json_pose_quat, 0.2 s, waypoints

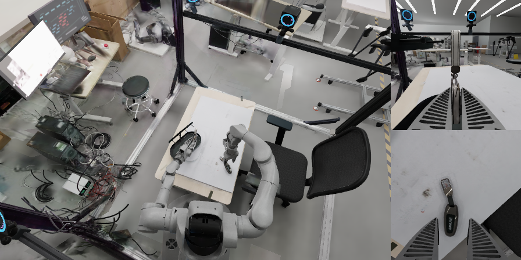R 488 -191 67, -12 -7 -99, 45 -89 1, 62. L 659 85 84, 89 -42 -16, -43 -90 -2, 17. Camera -101 41 1500, 51 3 -86, 8 -100 2
{"right": {"position": [0.488, -0.191, 0.067], "rotation": [0.021, 0.970, 0.231, -0.066], "gripper": 0.062}, "left": {"position": [0.659, 0.085, 0.084], "rotation": [0.136, 0.740, -0.174, 0.635], "gripper": 0.017}}

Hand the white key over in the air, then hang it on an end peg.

{"right": {"position": [0.487, -0.191, 0.067], "rotation": [0.019, 0.971, 0.230, -0.068]}, "left": {"position": [0.664, 0.082, 0.083], "rotation": [0.136, 0.738, -0.176, 0.637], "gripper": 0.000}}
